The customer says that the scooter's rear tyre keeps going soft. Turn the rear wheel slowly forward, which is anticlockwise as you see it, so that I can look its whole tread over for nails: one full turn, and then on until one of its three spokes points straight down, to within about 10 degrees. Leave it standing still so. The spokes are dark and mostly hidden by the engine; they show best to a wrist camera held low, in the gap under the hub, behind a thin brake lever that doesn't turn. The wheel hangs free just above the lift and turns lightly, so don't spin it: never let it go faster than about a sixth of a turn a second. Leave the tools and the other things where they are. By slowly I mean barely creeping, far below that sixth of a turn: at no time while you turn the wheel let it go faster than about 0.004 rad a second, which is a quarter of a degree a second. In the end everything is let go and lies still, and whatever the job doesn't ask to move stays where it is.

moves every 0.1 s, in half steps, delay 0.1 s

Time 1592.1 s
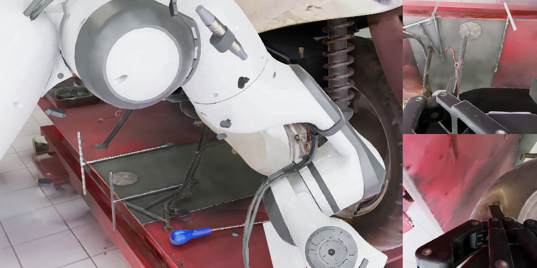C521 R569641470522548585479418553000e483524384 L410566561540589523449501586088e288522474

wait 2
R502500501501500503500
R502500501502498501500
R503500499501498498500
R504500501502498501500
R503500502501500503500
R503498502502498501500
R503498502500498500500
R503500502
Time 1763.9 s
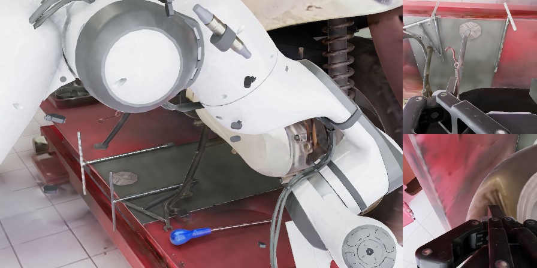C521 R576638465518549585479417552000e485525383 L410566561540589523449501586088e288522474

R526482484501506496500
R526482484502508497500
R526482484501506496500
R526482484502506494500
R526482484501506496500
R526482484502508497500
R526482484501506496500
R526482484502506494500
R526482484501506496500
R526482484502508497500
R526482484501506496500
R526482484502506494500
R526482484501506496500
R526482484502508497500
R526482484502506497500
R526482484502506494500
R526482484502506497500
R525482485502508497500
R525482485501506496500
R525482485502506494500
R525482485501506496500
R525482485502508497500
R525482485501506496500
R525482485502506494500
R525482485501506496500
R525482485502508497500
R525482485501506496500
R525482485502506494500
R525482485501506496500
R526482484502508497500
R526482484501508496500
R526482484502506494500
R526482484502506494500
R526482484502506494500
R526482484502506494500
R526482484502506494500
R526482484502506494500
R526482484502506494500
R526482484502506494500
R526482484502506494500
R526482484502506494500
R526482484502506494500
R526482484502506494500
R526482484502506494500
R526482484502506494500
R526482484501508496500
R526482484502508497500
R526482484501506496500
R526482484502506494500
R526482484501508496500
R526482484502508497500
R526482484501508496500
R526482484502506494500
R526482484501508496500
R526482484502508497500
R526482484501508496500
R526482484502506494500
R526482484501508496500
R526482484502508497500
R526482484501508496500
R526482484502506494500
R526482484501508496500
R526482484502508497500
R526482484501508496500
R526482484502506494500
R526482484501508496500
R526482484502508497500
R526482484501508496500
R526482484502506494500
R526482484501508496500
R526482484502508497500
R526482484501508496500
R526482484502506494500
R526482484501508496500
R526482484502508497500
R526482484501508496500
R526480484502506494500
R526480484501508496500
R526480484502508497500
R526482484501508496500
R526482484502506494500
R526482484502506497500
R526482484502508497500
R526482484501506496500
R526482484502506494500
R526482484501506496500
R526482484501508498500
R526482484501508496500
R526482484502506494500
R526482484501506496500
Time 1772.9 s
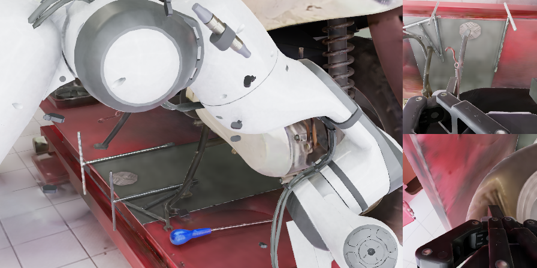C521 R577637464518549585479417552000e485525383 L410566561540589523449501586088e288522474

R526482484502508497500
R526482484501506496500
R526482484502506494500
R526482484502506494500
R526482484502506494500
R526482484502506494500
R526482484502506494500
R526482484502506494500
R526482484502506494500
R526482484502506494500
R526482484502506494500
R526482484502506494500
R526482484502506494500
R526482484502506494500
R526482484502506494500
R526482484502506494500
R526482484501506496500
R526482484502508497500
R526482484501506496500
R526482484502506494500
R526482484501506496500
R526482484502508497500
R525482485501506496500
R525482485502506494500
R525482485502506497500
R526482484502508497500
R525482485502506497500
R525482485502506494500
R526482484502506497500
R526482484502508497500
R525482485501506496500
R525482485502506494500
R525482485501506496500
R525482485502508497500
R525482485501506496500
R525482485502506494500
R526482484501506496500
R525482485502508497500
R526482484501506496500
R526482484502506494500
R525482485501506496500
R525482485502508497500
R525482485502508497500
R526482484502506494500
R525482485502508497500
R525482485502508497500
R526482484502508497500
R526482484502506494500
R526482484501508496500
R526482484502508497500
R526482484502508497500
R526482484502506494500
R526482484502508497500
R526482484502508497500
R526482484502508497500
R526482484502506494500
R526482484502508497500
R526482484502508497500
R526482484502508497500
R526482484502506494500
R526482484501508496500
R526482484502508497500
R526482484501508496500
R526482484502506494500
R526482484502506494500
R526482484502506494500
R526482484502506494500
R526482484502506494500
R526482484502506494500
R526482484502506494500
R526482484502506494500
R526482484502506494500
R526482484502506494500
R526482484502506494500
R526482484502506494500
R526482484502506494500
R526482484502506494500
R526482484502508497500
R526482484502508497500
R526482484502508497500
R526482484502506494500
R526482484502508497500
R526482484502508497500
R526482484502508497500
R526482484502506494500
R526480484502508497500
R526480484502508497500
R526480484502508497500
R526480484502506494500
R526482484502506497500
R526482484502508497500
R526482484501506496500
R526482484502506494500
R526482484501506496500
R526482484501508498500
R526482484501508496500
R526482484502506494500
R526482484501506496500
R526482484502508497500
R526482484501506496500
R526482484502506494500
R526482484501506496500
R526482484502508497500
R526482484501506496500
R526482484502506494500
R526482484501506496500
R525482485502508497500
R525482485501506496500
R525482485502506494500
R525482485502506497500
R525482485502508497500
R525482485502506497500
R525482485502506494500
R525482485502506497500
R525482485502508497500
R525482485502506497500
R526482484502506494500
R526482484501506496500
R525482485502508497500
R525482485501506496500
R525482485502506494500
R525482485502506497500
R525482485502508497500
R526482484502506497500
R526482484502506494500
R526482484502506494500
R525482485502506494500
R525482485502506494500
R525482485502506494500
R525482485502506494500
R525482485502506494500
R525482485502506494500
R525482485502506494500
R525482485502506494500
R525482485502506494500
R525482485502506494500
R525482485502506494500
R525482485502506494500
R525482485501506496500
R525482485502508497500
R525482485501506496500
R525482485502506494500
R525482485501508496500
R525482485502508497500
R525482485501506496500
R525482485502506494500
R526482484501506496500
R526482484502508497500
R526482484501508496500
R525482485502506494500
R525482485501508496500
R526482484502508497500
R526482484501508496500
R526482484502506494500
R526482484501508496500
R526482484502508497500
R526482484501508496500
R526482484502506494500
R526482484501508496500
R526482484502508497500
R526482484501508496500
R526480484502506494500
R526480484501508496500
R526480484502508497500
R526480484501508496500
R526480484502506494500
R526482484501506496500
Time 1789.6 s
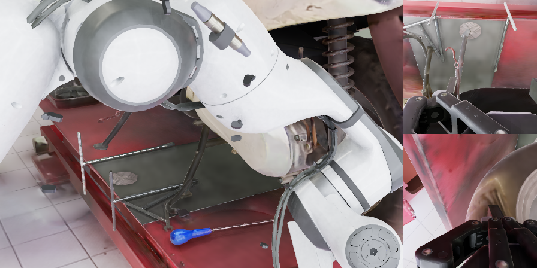C521 R577637464518549585479417552000e485524383 L410566561540589523449501586088e288522474

R526482484501508498500
R525482485502506497500
R525482485502506494500
R525482485501506496500
R525482485502508497500
R525482485501506496500
R525482485502506494500
R525482485501506496500
R525482485502508497500
R525482485501506496500
R525482485502506494500
R525482485501506496500
R526482484502508497500
R525482485501506496500
R525482485502506494500
R525482485501506496500
R526482484502508497500
R526482484501506496500
R526480484502506494500
R526480484502506494500
R525482485502506494500
R525482485502506494500
R525482485502506494500
R525482485502506494500
R525482485502506494500
R525482485502506494500
R525482485502506494500
R525482485502506494500
R525482485502506494500
R525482485502506494500
R525482485502506494500
R525482485502506494500
R525482485501506496500
R525482485502508497500
R525482485501506496500
R525482485502506494500
R525482485501506496500
R525482485502508497500
R525480485502506497500
R525480485502506494500
R525480485502506497500
R525482485502508497500
R525480485501506496500
R525480485502506494500
R525480485501506496500
R525480485502508497500
R525480485502506497500
R525482485502506494500
R525480485502506497500
R525480485502508497500
R525480485502506497500
R525480485502506494500
R525480485502506497500
R525480485502508497500
R525480485502506497500
R525480485502506494500
R525480485502506497500
R525480485502508497500
R525480485502506497500
R525480485502506494500
R525480485501506496500
R525480485502508497500
R525480485502506497500
R525480485502506494500
R525480485502506497500
R525480485502508497500
R525480485502506497500
R525480485502506494500
R525480485502506497500
R525480485502508497500
R525480485502506497500
R525480485502506494500
R525480485501506496500
R525480485502508497500
R525480485501506496500
R525480485502506494500
R525480485502506497500
R525480485502508497500
R525480485502506497500
R525480485502506494500
R525480485502506494500
R525480485502506494500
R525480485502506494500
R525480485502506494500
R525480485502506494500
R525480485502506494500
R525480485502506494500
R525480485502506494500
R525480485502506494500
R525480485502506494500
R525480485502506494500
R525480485502506494500
R525480485502506494500
R525480485502506497500
R525480485502508497500
R525480485502506497500
R525480485502506494500
R525480485502506497500
R525480485502508497500
R525480485502506497500
R525480485502506494500
R525480485502506497500
R525480485501508498500
R525480485502506497500
R525480485502506494500
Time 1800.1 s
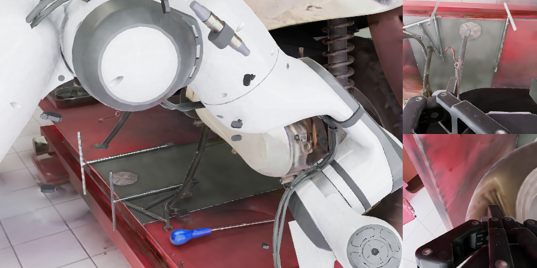C521 R577637463518549585479417552000e485524382 L410566561540589523449501586088e288522474

R525480485501506496500
R525480485502508497500
R525480485501506496500
R525480485502506494500
R525480485501506496500
R525480485502508497500
R525480485501506496500
R525480485502506494500
R525480485501506496500
R525480485502508497500
R525480485501506496500
R525480485502506494500
R525480485501506496500
R525480485502508497500
R525480485502506497500
R525480485502506494500
R525480485502506497500
R525480485502508497500
R525480485502506497500
R525480485502506494500
R525480485502506497500
R525480485502508497500
R525480485501506496500
R525480485502506494500
R525480485501506496500
R525480485502508497500
R525480485502506497500
R525480485502506494500
R525480485502506497500
R525480485502508497500
R525480485502506497500
R525480485502506494500
R525480485502506497500
R525480485502508497500
R525480485502506497500
R525480485502506494500
R525480485502506494500
R525480485502506494500
R525480485502506494500
R525480485502506494500
R525480485502506494500
R525480485502506494500
R525480485502506494500
R525480485502506494500
R525480485502506494500
R525480485502506494500
R525480485502506494500
R525480485502506494500
R525480485502506494500
R525480485502506497500
R525480485502508497500
R525480485502506497500
R525480485502506494500
R525480485501506496500
R525480485502508497500
R525480485501506496500
R525480485502506494500
R525480485502506497500
R525480485502508497500
R525480485502508497500
R525480485502506494500
R525480485502508497500
R525480485502508497500
R525480485502508497500
R525480485502506494500
R525480485502508497500
R525480485502508497500
R525480485502508497500
R525480485502506494500
R525480485502508497500
R525480485502508497500
R525480485502508497500
R525480485502506494500
R525480485502508497500
R525480485502508497500
R525480485502508497500
R525480485502506494500
R525480485502508497500
R525480485502508497500
R525480485502508497500
R525480485502506494500
R525480485502508497500
R525480485502508497500
R525480485502508497500
R525480485502506494500
R525480485502508497500
R525480485502508497500
R525480485502508497500
R525480485502506494500
R525480485502508497500
R525480485502508497500
R525480485502508497500
R525480485502506494500
R525480485502508497500
R525480485502508497500
R525480485502508497500
R525480485502506494500
R525480485502506494500
R525480485502506494500
R525480485502506494500
R525480485502506494500
R525480485502506494500
R525480485502506494500
R525480485502506494500
R525480485502506494500
R525480485502506494500
R525480485502506494500
R525480485502506494500
R525480485502506494500
R525480485502506494500
R525480485502508497500
R525480485502508497500
R525480485502508497500
R525480485502506494500
R525480485502508497500
R526480484502508497500
R526478484502508497500
R526480484502506494500
R525480485502506497500
R525480485502508497500
R525480485502506497500
R525480485502506494500
R525480485502506497500
R525480485502508497500
R525480485502506497500
R525480485502506494500
R525480485501506496500
R525480485502508497500
R525480485501506496500
R525480485502506494500
R525480485502506497500
R525480485501508498500
R525480485502508497500
R525480485502506494500
R525480485501506496500
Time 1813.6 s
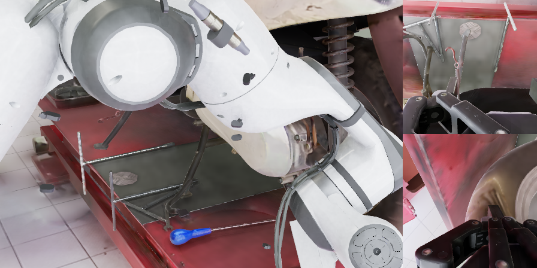C521 R578636462518549585479417552000e484524382 L410566561540589523449501586088e288522474

R525480485502508497500
R525480485501506496500
R525480485502506494500
R525480485501506496500
R525480485502508497500
R525480485501506496500
R525480485502506494500
R525480485501506496500
R525480485502508497500
R525480485501506496500
R525480485502506494500
R525480485502506497500
R525480485502508497500
R525480485502506497500
R525480485502506494500
R525480485502506497500
R525480485502508497500
R525480485502506497500
R525480485502506494500
R525480485502506497500
R525480485502508497500
R525480485502506497500
R525480485502506494500
R525480485502506494500
R525480485502506494500
R525480485502506494500
R525480485502506494500
R525480485502506494500
R525480485502506494500
R525480485502506494500
R525480485502506494500
R525480485502506494500
R525480485502506494500
R525480485502506494500
R525480485502506494500
R525480485502506494500
R525480485501506496500
R525480485502508497500
R525480485502506497500
R525480485502506494500
R525480485502506497500
R525480485502508497500
R525480485502506497500
R525480485502506494500
R525480485502506497500
R525480485502508497500
R525480485501506496500
R525480485502506494500
R525480485501506496500
R523480487502508497500
R525480485502506497500
R525480485502506494500
R525480485502506497500
R523480487502508497500
R523480487502506497500
R525480485502506494500
R525480485502506497500
R525480485502508497500
R525480485502506497500
R525480485502506494500
R525480485502506497500
R523480487502508497500
R525480485502506497500
R525480485502506494500
R525480485502506497500
R525480485502508497500
R525480485501506496500
R525480485502506494500
R525480485501508496500
R523480487502508497500
R523480487502508497500
R525480485502506494500
R525480485502508497500
R525480485502508497500
R525480485502508497500
R523480487502506494500
R525480485502508497500
R525480485502508497500
R525480485502508497500
R525480485502506494500
R525480485502508497500
R525480485502508497500
R525480485502508497500
R525480485502506494500
R525480485502506494500
R525480485502506494500
R525480485502506494500
R525480485502506494500
R525480485502506494500
R525480485502506494500
R525480485502506494500
R525480485502506494500
R525480485502506494500
R525480485502506494500
R525480485502506494500
R525480485502506494500
R525480485502506494500
R525480485502508497500
R525480485502508497500
R525480485502508497500
R525480485502506494500
R525480485502508497500
R525480485502508497500
R525480485502508497500
R525480485502506494500
R525480485502508497500
R525480485502508497500
R525480485502508497500
R525478485502506494500
R525478485502508497500
R525478485502508497500
R525478485502508497500
R525478485502506494500
R525478485502506497500
R525478485502508497500
R525480485502506497500
R525480485502506494500
R525480485502506497500
R525480485502508497500
R525480485502506497500
R525480485502506494500
R525480485501506496500
R525480485502508497500
R525480485502506497500
R525480485502506494500
R525480485502506497500
R525480485502508497500
R525480485502506497500
R525480485502506494500
R525480485502506497500
R525480485501508498500
R525480485501506496500
R525480485502506494500
R523480487501506496500
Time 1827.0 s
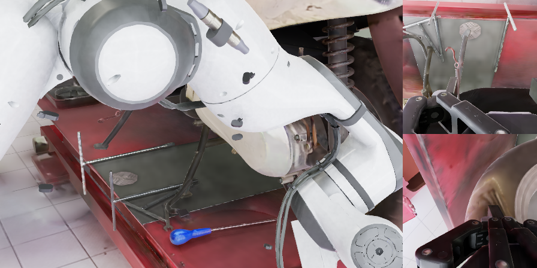C521 R578635462518549585479417552000e484524382 L410566561540589523449501586088e288522474

R523480487502508497500
R523480487501506496500
R523480487502506494500
R523480487501506496500
R523480487502508497500
R523480487501506496500
R523480487502506494500
R523480487501506496500
R523480487502508497500
R523480487501506496500
R523480487502506494500
R523480487502506494500
R523480487502506494500
R523480487502506494500
R523480487502506494500
R523480487502506494500
R523480487502506494500
R523480487502506494500
R523480487502506494500
R523480487502506494500
R523480487502506494500
R523480487502506494500
R523480487502506494500
R523480487502506494500
R523480487501506496500
R523480487502508497500
R523480487501506496500
R523480487502506494500
R523480487501506496500
R523480487502508497500
R523480487501506496500
R523480487502506494500
R523480487501506496500
R523480487502508497500
R523480487501506496500
R525480485502506494500
R525480485501506496500
R523480487502508497500
R523480487502506497500
R523480487502506494500
R523480487502506497500
R523480487502508497500
R523480487502506497500
R525480485502506494500
R525478485502506497500
R525478485502508497500
R525478485502506497500
R523480487502506494500
R523480487502506497500
R523480487502508497500
R523480487502506497500
R523480487502506494500
R523480487502506497500
R523480487502508497500
R523480487502506497500
R523480487502506494500
R523480487502506497500
R523480487502508497500
R523478487502506497500
R525478485502506494500
R523478487502506497500
R523478487502508497500
R523480487502506497500
R525480485502506494500
R525478485502506497500
R523478487502508497500
R525478485502506497500
R525480485502506494500
R523478487502506497500
R523480487502508497500
R523480487502506497500
R523480487502506494500
R523480487502506494500
R523480487502506494500
R523480487502506494500
R523480487502506494500
R523480487502506494500
R523480487502506494500
R523480487502506494500
R523480487502506494500
R523480487502506494500
R523480487502506494500
R523480487502506494500
R523480487502506494500
R523480487502506494500
R525480485502506497500
R525480485502508497500
R523478487502506497500
R523478487502506494500
R523478487502506497500
R525478485502508497500
R525478485502506497500
R523478487502506494500
R525478485502506497500
R523480487502508497500
R523480487502506497500
R523480487502506494500
R523480487502506497500
R523478487502508497500
R523478487502506497500
R523478487502506494500
R525478485502506497500
R525480485502508497500
R523478487502506497500
R523478487502506494500
R523478487502506497500
R525480485502508497500
R523478487502506497500
R523478487502506494500
R523478487502506497500
R525478485502508497500
R525478485502506497500
R523478487502506494500
R523478487502506497500
R523478487502508497500
R523478487502506497500
R523478487502506494500
R523478487502506497500
R525478485502508497500
R523478487502506497500
R523478487502506494500
R523478487502506497500
R525478485502508497500
R525478485502506497500
R523478487502506494500
R523478487502506497500
R523478487502508497500
R523478487502506497500
R523478487502506494500
R523478487502506497500
R525478485502508497500
R523478487502506497500
R523478487502506494500
R523478487502506494500
R523478487502506494500
R523478487502506494500
R523478487502506494500
R523478487502506494500
R523478487502506494500
R523478487502506494500
R523478487502506494500
R523478487502506494500
R523478487502506494500
R523478487502506494500
R523478487502506494500
R523478487502506494500
R523478487502506497500
R523478487502508497500
R523478487502506497500
R525478485502506494500
R525478485502506497500
R523478487502508497500
R523478487502506497500
R523478487502506494500
R523478487502506497500
R523478487502508497500
R523478487502506497500
R523478487502506494500
R523478487502506497500
R523478487502508497500
R523478487502506497500
R525478485502506494500
R523478487502506497500
R523478487502508497500
R523478487502506497500
R523478487502506494500
R523478487502506497500
R523478487502508497500
R523478487502506497500
R525478485502506494500
R525478485502506497500
R523478487502508497500
R523478487502506497500
R523478487502506494500
R523478487502506497500
R523478487502508497500
R523478487502506497500
R523478487502506494500
R523478487502506497500
R523478487502508497500
R523478487502506497500
R525478485502506494500
R523478487502506497500
R523478487502508497500
R523478487502506497500
R525478485502506494500
R523478487502506497500
R523478487502508497500
R523478487502506497500
R525478485502506494500
R523478487502506497500
R523478487502508497500
R523478487502506497500
R523478487502506494500
R523478487502506494500
R523478487502506494500
R523478487502506494500
R523478487502506494500
R523478487502506494500
R523478487502506494500
R523478487502506494500
R523478487502506494500
R523478487502506494500
R523478487502506494500
R523478487502506494500
R523478487502506494500
R523478487502506494500
R525478485502506497500
R525478485502508497500
R523478487502506497500
R523478487502506494500
R523478487503506495500
R523478487502508497500
R523478487503506495500
R523478487502506494500
R523478487503506495500
R523478487502508497500
R523478487503506495500
R523478487502506494500
R523478487502506497500
R523478487502508497500
R523478487502506497500
R523478487502506494500
R523478487503506495500
R523478487502508497500
R523478487503506495500
R523478487502506494500
R523478487502506497500
R523478487502508497500
R523478487502506497500
R523478487502506494500
R523478487503506495500
R523478487502508497500
R525478485503506495500
R525478485502506494500
R523478487503506495500
R523478487502508497500
R523478487501506496500
R523478487502506494500
R523478487501506496500
R523480487502508497500
R523480487502506497500
R523480487502506494500
R523480487502506497500
R523480487502508497500
R523478487502506497500
R523480487502506494500
R523478487502506497500
R523478487502508497500
R523478487502506497500
R523478487502506494500
R523478487502506497500
R523478487502508497500
R523478487502506497500
R523478487502506494500
R523478487502506494500
R523478487502506494500
R523478487502506494500
R523478487502506494500
R523478487502506494500
R523478487502506494500
R523478487502506494500
R523478487502506494500
R523478487502506494500
R523478487502506494500
R523478487502506494500
R523478487502506494500
R523478487502506494500
R523478487502506497500
R523478487502508497500
R523478487502506497500
R523478487502506494500
R523478487502506497500
R523478487502508497500
R523478487502506497500
R523478487502506494500
R523478487503506495500
R525478485502508497500
R523478487503506495500
R523478487502506494500
R523478487501506496500
R523478487502508497500
R523478487501506496500
R523478487502506494500
R523478487502506497500
R523480487502508497500
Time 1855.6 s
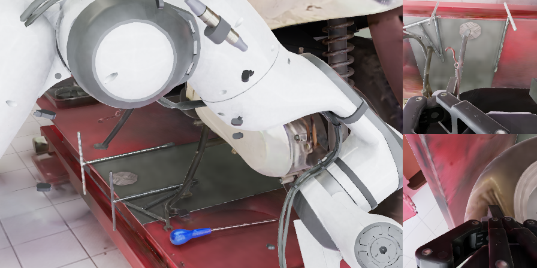C521 R579634461518549585479417552000e484523381 L410566561540589523449501586088e288522474

R523478487502506497500
R523478487502506494500
R523478487502506497500
R523480487502508497500
R523478487502506497500
R523478487502506494500
R523478487502506497500
R523478487502508497500
R523478487502506497500
R523478487502506494500
R523478487502506497500
R523478487502508497500
R523478487502506497500
R523478487502506494500
R523478487503506495500
R523478487502508497500
R523478487503506495500
R523478487502506494500
R523478487502506497500
R523478487502508497500
R523478487502506497500
R523478487502506494500
R523478487503506495500
R523478487502508497500
R523478487503506495500
R523478487502506494500
R523478487502506494500
R523478487502508497500
R523478487501506496500
R523478487502506494500
R523478487502506494500
R523478487502506494500
R523478487502506494500
R523478487502506494500
R523478487502506494500
R523478487502506494500
R523478487502506494500
R523478487502506494500
R523478487502506494500
R523478487502506494500
R523478487502506494500
R523478487502506494500
R523478487502506494500
R523478487502506497500
R523478487502508497500
R523478487502506497500
R523478487502506494500
R523478487502506497500
R523478487502508497500
R523478487502506497500
R523478487502506494500
R523478487503506495500
R523478487502508497500
R523478487503506495500
R523478487502506494500
R523478487503506495500
R523478487502508497500
R523478487502506494500
R523478487502506494500
R523478487501506496500
R523478487502508497500
R523478487501506496500
R523478487502506494500
R523478487502506497500
R523478487502508497500
R523478487502506497500
R523478487502506494500
R523478487502506497500
R523478487502508497500
R523478487502506497500
R523478487502506494500
R523478487503506495500
R523478487502508497500
R523478487503506495500
R523478487502506494500
R523478487503506495500
R523478487502508497500
R523478487503506495500
R523478487502506494500
R523478487501506496500
R523478487502508497500
R523478487501506496500
R523478487502506494500
R523478487502506497500
R523480487502508497500
R523478487502506497500
R523478487502506494500
R523478487502506497500
R523480487502508497500
R523478487502506497500
R523478487502506494500
R523480487502506494500
R523480487502506494500
R523480487502506494500
R523480487502506494500
R523480487502506494500
R523480487502506494500
R523480487502506494500
R523480487502506494500
R523480487502506494500
R523480487502506494500
R523480487502506494500
R523480487502506494500
R523480487502506494500
R523480487502506497500
R523480487502508497500
R523478487502506497500
R523478487502506494500
R523478487502506497500
R523478487502508497500
R523478487502506497500
R523478487502506494500
R523478487502506497500
R523478487502508497500
R523478487502506497500
R523478487502506494500
R523478487503506495500
R523478487502508497500
R523478487503506495500
R523478487502506494500
R523478487503506495500
R523478487502508497500
R523478487503506495500
R523478487502506494500
R523478487502506497500
R523478487502508497500
R523478487502506497500
R523478487502506494500
R523478487502506494500
R523478487502508497500
R523478487502506494500
R523478487502506494500
R523478487502506494500
R523478487502508497500
R523478487502506494500
R523478487502506494500
R523478487502506494500
R523478487502508497500
R523478487502506494500
R523478487502506494500
R523478487502506494500
R523478487502508497500
R523478487502506494500
R523478487502506494500
R523478487502506494500
R523478487502508497500
R523478487502506494500
R523478487502506494500
R523478487502506494500
R523478487502508497500
R523478487502506494500
R523478487502506494500
R523478487502506494500
R523478487502506494500
R523478487502506494500
R523478487502506494500
R523478487502506494500
R523478487502506494500
R523478487502506494500
R523478487502506494500
R523478487502506494500
R523478487502506494500
R523478487502506494500
R523478487502506494500
R523478487502506494500
R523478487502506494500
R523478487502508497500
R523478487502506494500
R523478487502506494500
R523478487502506494500
R525478485502508497500
R525478485502506494500
R523478487502506494500
R525478485502506494500
R525478485502508497500
R525478485502506494500
R525478485502506494500
R525478485502506494500
R525478485502508497500
R523478487502506494500
R523478487502506494500
R525478485502506494500
R525478485502508497500
R525478485502506494500
R525478485502506494500
R525478485502506494500
R525478485502508497500
R525478485503506495500
R525478485502506494500
R525478485502506494500
R523478487502508497500
R523478487501506496500
R523478487502506494500
R523478487501506496500
R523478487502508497500
R523478487502506497500
R523478487502506494500
R523478487502506497500
R523478487502508497500
R523478487502506497500
R523478487502506494500
R523478487501506496500
R523478487502508497500
R523478487502506497500
R523478487502506494500
R523478487502506497500
R523478487502508497500
R523478487502506497500
R523478487502506494500
R523478487503506495500
R523478487502508497500
R523478487503506495500
R523478487502506494500
R523478487502506494500
R523478487502506494500
R523478487502506494500
R523478487502506494500
R523478487502506494500
R523478487502506494500
R523478487502506494500
R523478487502506494500
R523478487502506494500
R523478487502506494500
R523478487502506494500
R523478487502506494500
R523478487502506494500
R523478487501506496500
R523478487502508497500
R523478487502506497500
R523478487502506494500
R523478487503506495500
R523478487502508497500
R523478487503506495500
R523478487502506494500
R523478487503506495500
R523478487502508497500
R523478487501506496500
R523478487502506494500
R523478487501506496500
R522480489502508497500
R522480489502506497500
R522480489502506494500
R522480489502506497500
R522480489502508497500
R522480489502506497500
R522480489502506494500
R522478489502506497500
R522478489502508497500
R523478487502506497500
R523478487502506494500
R523478487502506497500
R522478489502508497500
R522478489502506497500
R523478487502506494500
R523478487502506497500
R523478487502508497500
R523478487502506497500
R523478487502506494500
R523478487503506495500
R523478487502508497500
R523478487503506495500
R522478489502506494500
R523478487503506495500
R523478487502508497500
R523478487502506494500
R522478489502506494500
R523478487501506496500
R523478487502508497500
R523478487501506496500
R522478489502506494500
R522478489502506497500
R522480489502508497500
R522478489502506497500
R522478489502506494500
R522478489502506494500
R522478489502506494500
R522478489502506494500
R522478489502506494500
R522478489502506494500
R522478489502506494500
R522478489502506494500
R522478489502506494500
R522478489502506494500
R522478489502506494500
R522478489502506494500
R522478489502506494500
R522478489502506494500
R522478489502506497500
R522478489502508497500
R522478489502506497500
R522478489502506494500
R522478489503506495500
R522478489502508497500
R522478489503506495500
R523478487502506494500
R523478487503506495500
R523478487502508497500
R523478487503506495500
R523478487502506494500
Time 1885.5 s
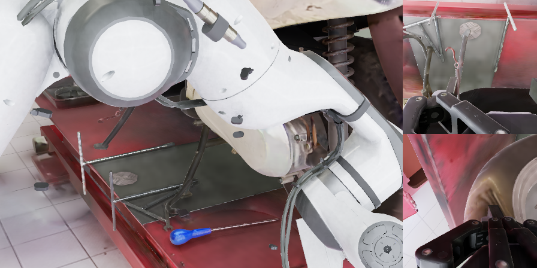C521 R580633459518549585479417552000e484523381 L410566561540589523449501586088e288522474

R523478487502506497500
R522478489502508497500
R523478487502506497500
R523478487502506494500
R523478487502506494500
R522478489502508497500
R523478487502506494500
R523478487502506494500
R523478487502506494500
R523478487502508497500
R523478487502506494500
R523478487502506494500
R523478487502506494500
R523478487502508497500
R523478487502506494500
R523478487502506494500
R523478487502506494500
R523478487502508497500
R523478487502506494500
R523478487502506494500
R523478487502506494500
R523478487502508497500
R523478487502506494500
R523478487502506494500
R523478487502506494500
R523478487502508497500
R523478487502506494500
R523478487502506494500
R523478487502506494500
R523478487502508497500
R523478487502506494500
R523478487502506494500
R523478487502506494500
R523478487502508497500
R523478487502506494500
R523478487502506494500
R523478487502506494500
R523478487502506494500
R523478487502506494500
R523478487502506494500
R523478487502506494500
R523478487502506494500
R523478487502506494500
R523478487502506494500
R523478487502506494500
R523478487502506494500
R523478487502506494500
R523478487502506494500
R523478487502506494500
R523478487502506494500
R523478487502508497500
R523476487502506494500
R523476487502506494500
R523476487502506494500
R523478487502508497500
R523478487502506494500
R523478487502506494500
R523478487503506495500
R523478487502506497500
R523478487503506495500
R523478487502506494500
R523478487501506496500
R523478487502508497500
R523478487501506496500
R523478487502506494500
R523478487501506496500
R523478487502508497500
R523478487502506497500
R522478489502506494500
R522478489502506497500
R522478489502508497500
R522478489502506497500
R523478487502506494500
R523478487502506497500
R522478489502508497500
R523478487502506497500
R523478487502506494500
R523478487503506495500
R523478487502508497500
R523478487503506495500
R523478487502506494500
R523478487502506497500
R522478489502508497500
R523478487501506496500
R523478487502506494500
R523478487502506494500
R522478489502508497500
R522478489502506497500
R522478489502506494500
R522478489502506497500
R522478489502508497500
R522478489502506497500
R523478487502506494500
R523478487503506495500
R522478489502506497500
R523478487503506495500
R523478487502506494500
R522478489502506494500
R522478489502506494500
R522478489502506494500
R522478489502506494500
R522478489502506494500
R522478489502506494500
R522478489502506494500
R522478489502506494500
R522478489502506494500
R522478489502506494500
R522478489502506494500
R522478489502506494500
R522478489502506494500
R522478489501506496500
R522478489502508497500
R522478489501506496500
R522478489502506494500
R522478489501506496500
R522478489502508497500
R522478489502506497500
R522478489502506494500
R522478489503506495500
R522478489502508497500
R523478487501506496500
R523478487502506494500
R522478489503506495500
R522478489502508497500
R522478489502506497500
R522478489502506494500
R522478489502506497500
R522478489502508497500
R522478489502506497500
R523478487502506494500
R522478489503506495500
R522478489502508497500
R523478487503506495500
R523478487502506494500
R523478487503506495500
R522478489502508497500
R523478487503506495500
R523478487502506494500
R523478487502506494500
R522478489502506497500
R523478487501506496500
R523478487502506494500
R522478489502506497500
R522478489502508497500
R522478489502506497500
R522478489502506494500
R522478489502506497500
R522478489502508497500
R522478489502506497500
R522478489502506494500
R522478489503506495500
R522478489502508497500
R522478489503506495500
R522478489502506494500
R522478489503506495500
R523478487502508497500
R523478487503506495500
R522478489502506494500
R522478489502506494500
R522478489502506494500
R522478489502506494500
R522478489502506494500
R522478489502506494500
R522478489502506494500
R522478489502506494500
R522478489502506494500
R522478489502506494500
R522478489502506494500
R522478489502506494500
R522478489502506494500
R522478489502506494500
R522478489503506495500
R522478489502508497500
R522478489502506494500
R523478487502506494500
R523478487502506494500
R522478489502508497500
R523478487503506495500
R523478487502506494500
R523478487502506494500
R523478487502506497500
R523478487502506494500
R523478487502506494500
R523478487503506495500
R523478487502508497500
R523478487502506494500
R523478487502506494500
R523478487501506496500
R522478489502508497500
R522478489501506496500
R522478489502506494500
R522478489502506497500
R522478489502508497500
R522478489502506497500
R522478489502506494500
R522478489503506495500
R522478489502508497500
R523478487503506495500
R523478487502506494500
R522478489503506495500
R522478489502508497500
R523478487501506496500
R523478487502506494500
R522478489501506496500
R522478489502508497500
R522478489502506497500
R522478489502506494500
R522478489502506497500
R522478489502508497500
R522478489502506497500
R522478489502506494500
R522478489503506495500
R523478487502508497500
R522478489503506495500
R522478489502506494500
R523478487503506495500
R523478487502508497500
R523478487503506495500
R522478489502506494500
R522478489502506494500
R522478489502506494500
R522478489502506494500
R522478489502506494500
R522478489502506494500
R522478489502506494500
R522478489502506494500
R522478489502506494500
R522478489502506494500
R522478489502506494500
R522478489502506494500
R522478489502506494500
R522478489502506494500
R522478489502506494500
R522478489502508497500
R522478489502506494500
R523478487502506494500
R523478487502506494500
R522478489502506497500
R523478487502506494500
R523478487502506494500
R523478487502506494500
R523478487502506497500
R523478487502506494500
R523478487502506494500
R523478487503506495500
R523478487502508497500
R523478487503506495500
R523478487502506494500
R523478487501506496500
R522478489502508497500
R522478489501506496500
R522478489502506494500
R522478489502506497500
R522478489502508497500
R522478489502506497500
R522478489502506494500
R522478489502506494500
R522478489502508497500
R522478489503506495500
R523478487502506494500
R523478487502506494500
R522478489502508497500
R523478487503506495500
R523478487502506494500
R523478487502506494500
R522478489502508497500
R523478487501506496500
R523478487502506494500
R523478487501506496500
R522478489502508497500
R522478489502506497500
R522478489502506494500
R522478489502506497500
R522478489502508497500
R522478489502506497500
R522478489502506494500
R522478489503506495500
R522478489502508497500
R522478489503506495500
R522478489502506494500
R522478489502506494500
R522478489502506494500
R522478489502506494500
R522478489502506494500
R522478489502506494500
R522478489502506494500
R522478489502506494500
R522478489502506494500
R522478489502506494500
R522478489502506494500
R522478489502506494500
R522478489502506494500
R522478489502506494500
R522478489503506495500
R522478489502508497500
R522478489503506495500
R522478489502506494500
R523478487503506495500
R522478489502508497500
R522478489503506495500
R523478487502506494500
R522478489503506495500
R522478489502508497500
R523478487503506495500
R523478487502506494500
R523478487503506495500
R523478487502508497500
R523478487502506494500
R523478487502506494500
R523478487502506494500
R523478487502506497500
R523478487501506496500
R523478487502506494500
R522478489502506497500
R522478489502508497500
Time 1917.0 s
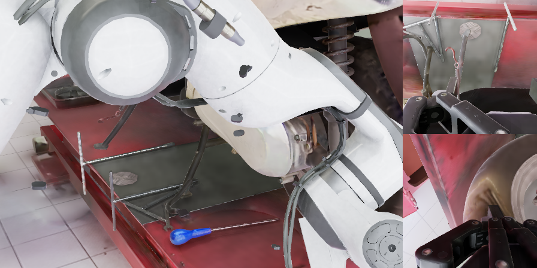C521 R581632458518549585479417552000e483522380 L410566561540589523449501586088e288522474

R522478489502506497500
R522478489502506494500
R522478489502506497500
R522478489502508497500
R522478489502506497500
R522478489502506494500
R522478489503506495500
R522478489502508497500
R522478489503506495500
R522478489502506494500
R522478489503506495500
R522478489502508497500
R522478489503506495500
R522478489502506494500
R522478489503506495500
R523478487502508497500
R523478487503506495500
R522478489502506494500
R523478487503506495500
R523478487502508497500
R522478489503506495500
R522478489502506494500
R523478487502506494500
R523478487502508497500
R523476487502506494500
R523476487502506494500
R523476487502506494500
R522478489502506494500
R522478489502506494500
R522478489502506494500
R522478489502506494500
R522478489502506494500
R522478489502506494500
R522478489502506494500
R522478489502506494500
R522478489502506494500
R522478489502506494500
R522478489502506494500
R522478489502506494500
R522478489502506497500
R522478489502508497500
R522478489503506495500
R522478489502506494500
R522478489503506495500
R522478489502506497500
R522478489503506495500
R523478487502506494500
R523478487503506495500
R522478489502506497500
R522476489503506495500
R522476489502506494500
R522478489502506494500
R522478489502506497500
R522476489502506494500
R523476487502506494500
R523476487501506496500
R522476489502506497500
R522478489502506497500
R522478489502506494500
R522478489503506495500
R522478489502508497500
R522478489503506495500
R522478489502506494500
R522478489503506495500
R522478489502508497500
R522478489503506495500
R522478489502506494500
R522478489503506495500
R522478489502508497500
R522478489503506495500
R522478489502506494500
R522478489503506495500
R522478489502508497500
R522478489503506495500
R522478489502506494500
R522478489503506495500
R522478489502508497500
R522478489503506495500
R522478489502506494500
R522478489503506495500
R522478489502508497500
R522478489503506495500
R522478489502506494500
R522478489503506495500
R522478489502508497500
R522476489503506495500
R522476489502506494500
R522476489502506494500
R522478489502506494500
R522478489502506494500
R522476489502506494500
R522476489502506494500
R522476489502506494500
R522478489502506494500
R522478489502506494500
R522478489502506494500
R522478489502506494500
R522478489502506494500
R522478489502506494500
R522478489502506494500
R522476489503506495500
R522478489502508497500
R522476489503506495500
R522476489502506494500
R522476489503506495500
R522476489502508497500
R523476487503506495500
R523476487502506494500
R522476489503506495500
R522476489502506497500
R522476489503506495500
R522476489502506494500
R522478489503506495500
R522478489502508497500
R522476489503506495500
R522476489502506494500
R522476489503506495500
R522476489502506497500
R522476489503506495500
R522476489502506494500
R522478489503506495500
R522476489502508497500
R522476489503506495500
R522478489502506494500
R522476489503506495500
R522476489502506497500
R522476489503506495500
R522476489502506494500
R522476489503506495500
R522476489502508497500
R522476489503506495500
R522476489502506494500
R522476489503506495500
R522476489502506497500
R522476489503506495500
R522476489502506494500
R522476489503506495500
R522478489502506497500
R522476489503506495500
R522476489502506494500
R522476489503506495500
R523476487502506497500
R522476489503506495500
R522476489502506494500
R522478489503506495500
R522478489502508497500
R522478489502506494500
R522478489502506494500
R522476489502506494500
R522478489502506494500
R522478489502506494500
R522478489502506494500
R522478489502506494500
R522478489502506494500
R522478489502506494500
R522478489502506494500
R522478489502506494500
R522478489502506494500
R522478489502506494500
R522478489502506494500
R522478489502506494500
R522478489502506494500
R522478489502508497500
R522476489502506494500
R522476489502506494500
R522476489502506494500
R522476489502508497500
R522476489502506494500
R522476489502506494500
R522476489502506494500
R522476489502506497500
R522476489502506494500
R522476489502506494500
R522476489503506495500
R522476489502508497500
R522476489503506495500
R522476489502506494500
R522476489503506495500
R522476489502508497500
R522476489503506495500
R522476489502506494500
R522476489502506494500
R522476489502506497500
R522476489503506495500
R522476489502506494500
R522476489503506495500
R522476489502508497500
R522476489503506495500
R522476489502506494500
R522476489502506494500
R522476489502506497500
R522476489502506494500
R522476489502506494500
R522476489503506495500
R522476489502508497500
R522476489503506495500
R522476489502506494500
R522476489503506495500
R522476489502506497500
R522476489503506495500
R522476489502506494500
R522476489503506495500
R522478489502506497500
R522476489503506495500
R522476489502506494500
R522476489503506495500
R522476489502506497500
R522476489503506495500
R522476489502506494500
R522476489502506494500
R522476489502506494500
R522478489502506494500
R522476489502506494500
R522476489502506494500
R522478489502506494500
R522478489502506494500
R522476489502506494500
R522476489502506494500
R522478489502506494500
R522478489502506494500
R522476489502506494500
R522478489502506494500
R522478489502506497500
R522478489502508497500
R522476489503506495500
R522476489502506494500
R522476489502506494500
R522476489502506497500
R522476489502506494500
R522476489502506494500
R522478489503506495500
R522478489502508497500
R522476489503506495500
R522476489502506494500
R522476489503506495500
R522476489502508497500
R522476489503506495500
R522476489502506494500
R522476489503506495500
R522476489502506497500
R522476489503506495500
R522476489502506494500
R522476489503506495500
R522476489502506497500
R522476489503506495500
R522476489502506494500
R522478489503506495500
R522478489502508497500
R522476489503506495500
R522476489502506494500
R522476489503506495500
R522476489502506497500
R522476489503506495500
R522476489502506494500
R522476489503506495500
R522476489502508497500
R522476489502506497500
R522476489502506494500
R522476489502506494500
R522478489502506497500
R522478489503506495500
R522478489502506494500
R522476489503506495500
R522476489502506497500
R522476489502506494500
R522478489502506494500
R522478489503506495500
R522478489502506497500
R522478489503506495500
R522478489502506494500
R522478489502506494500
R522478489502506494500
R522478489502506494500
R522478489502506494500
R522478489502506494500
R522478489502506494500
R522478489502506494500
R522478489502506494500
R522478489502506494500
R522478489502506494500
R522478489502506494500
R522478489502506494500
R522478489502506494500
R522478489503506495500
R522478489502506497500
R522478489503506495500
R522478489502506494500
R522478489503506495500
R522478489502506497500
R522476489503506495500
R522476489502506494500
R522476489503506495500
R522476489502506497500
R522476489503506495500
R522476489502506494500
R522478489503506495500
R522478489502508497500
R522476489502506497500
R522476489502506494500
R522476489502506494500
R522478489502506497500
R522478489503506495500
R522478489502506494500
R522478489503506495500
R522478489502506497500
R522476489503506495500
R522476489502506494500
R522476489503506495500
R522478489502506497500
R522476489503506495500
R522478489502506494500
R522476489503506495500
R522476489502506497500
R522476489502506494500
R522476489502506494500
R522478489502506497500
R522478489502508497500
R522478489502506497500
R522478489502506494500
R522476489502506494500
R522476489502506497500
R522478489502506494500
R522478489502506494500
